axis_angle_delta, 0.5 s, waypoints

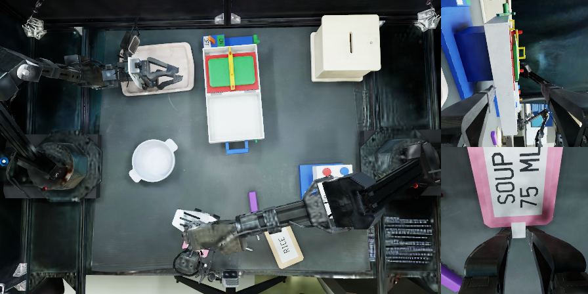R -152 69 13, 1 -1 -100, 36 93 -1, 15. L 241 138 111, 7 -100 0, -1 0 100, 53. Camera -9 5 871, 7 2 -100, -1 -100 -2

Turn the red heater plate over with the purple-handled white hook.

right position: 0.1 -0.4 0.3; rotation: -0.96 -0.26 0.12 0.5; gripper: 3.4
left rotation: -0.39 -0.92 0.09 0.2; gripper: 5.4
